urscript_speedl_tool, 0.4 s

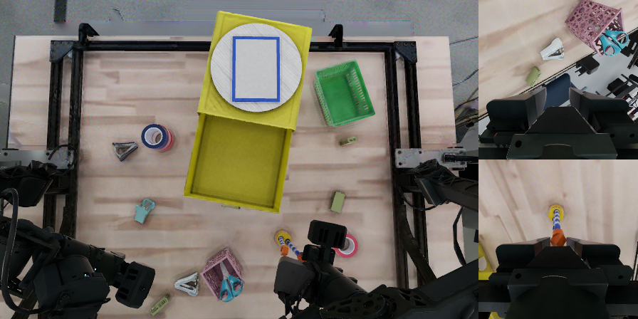R 137 529 -161, -11 99 4, -21 2 -98, 20. L -190 543 -200, 44 75 -50, 83 -55 -9, 30. Camera 699, 2 100 8, 100 -2 0

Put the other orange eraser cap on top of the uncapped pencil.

speedl(in_tool([0.000, -0.001, 0.025, 0.00, 0.00, 0.00]), a=5) # right
rq_move(231) # right
speedl(in_tool([0.000, 0.000, 0.000, 0.00, 0.00, 0.00]), a=5) # left
rq_move(157) # left
